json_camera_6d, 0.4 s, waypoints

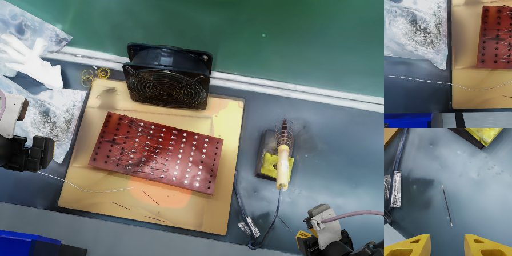R 263 237 963, -34 -26 90, 89 -40 22, 22. L -336 27 830, 7 -13 99, 98 17 -5, 94. Camera 1102, 0 -32 -95
{"right": {"position": [0.263, 0.237, 0.963], "rotation": [-0.303, -0.880, -0.365, 0.889, -0.400, 0.225], "gripper": 0.022}, "left": {"position": [-0.336, 0.027, 0.830], "rotation": [0.161, -0.977, -0.137, 0.984, 0.169, -0.050], "gripper": 0.094}}

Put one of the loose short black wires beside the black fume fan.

{"right": {"position": [0.257, 0.252, 1.031], "rotation": [-0.440, -0.750, -0.493, 0.771, -0.598, 0.222], "gripper": 0.021}, "left": {"position": [-0.336, 0.027, 0.830], "rotation": [0.161, -0.977, -0.137, 0.984, 0.169, -0.050], "gripper": 0.094}}
